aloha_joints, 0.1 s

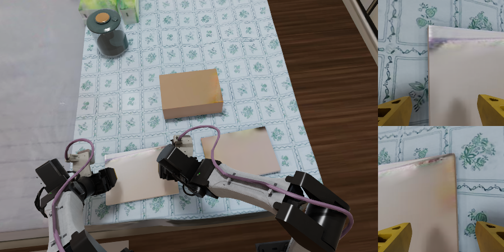R joints 53 103 62 -16 12 51, 289 93 65, 49 31 -82, 6 -95 -32, 59. L joints 34 81 40 -28 28 20, 276 323 59, 52 -21 -83, 7 -96 28, 59. Camera 15 55 874, 45 -2 -89, -10 -99 -2
[0.592, 1.408, 0.694, -0.489, 0.490, 0.351, 0.62, 0.919, 1.791, 1.077, -0.272, 0.207, 0.883, 0.62]

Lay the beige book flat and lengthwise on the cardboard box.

[0.604, 1.431, 0.689, -0.469, 0.529, 0.359, 0.61, 0.930, 1.821, 1.074, -0.228, 0.229, 0.893, 0.62]
